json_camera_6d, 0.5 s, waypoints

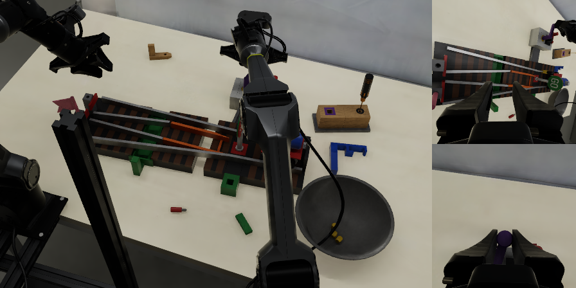R 103 -214 1268, 15 7 99, 97 16 -16, 19. L -254 -170 1103, 56 35 75, 83 -30 -47, 28. Camera 960, 0 -63 -78
{"right": {"position": [0.103, -0.214, 1.268], "rotation": [0.172, -0.984, 0.041, 0.973, 0.163, -0.161], "gripper": 0.019}, "left": {"position": [-0.254, -0.170, 1.103], "rotation": [-0.059, -0.886, 0.461, 0.828, -0.301, -0.474], "gripper": 0.028}}

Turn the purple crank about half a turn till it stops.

{"right": {"position": [0.125, -0.193, 1.251], "rotation": [0.170, -0.985, 0.036, 0.974, 0.162, -0.160], "gripper": 0.014}, "left": {"position": [-0.254, -0.170, 1.103], "rotation": [-0.058, -0.885, 0.462, 0.828, -0.301, -0.473], "gripper": 0.028}}
